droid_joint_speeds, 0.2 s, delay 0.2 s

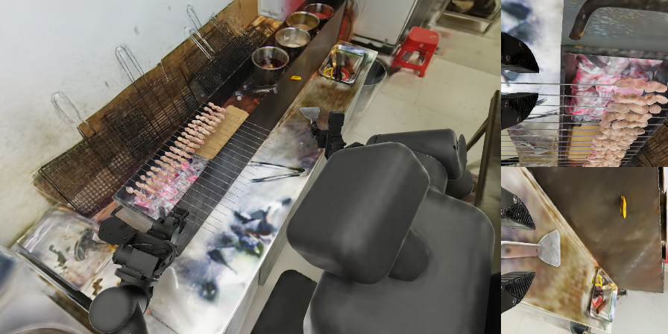R joints 32 -30 -15 -90 -55 -12 -39, 263 -688 118, 46 -80 -39, -86 -50 0, 50. L joints -30 29 -32 -99 131 46 57, 444 -17 260, 24 -68 -69, 3 -71 71, 24. Camera 102 188 1025, 28 -49 -82, -87 -50 0

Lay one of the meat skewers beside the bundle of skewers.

[0.00, 0.00, 0.00, 0.00, 0.00, 0.00, 0.00, 0.53, 0.00, 0.01, 0.02, -0.03, 0.01, -0.02, 0.02, 1.00]
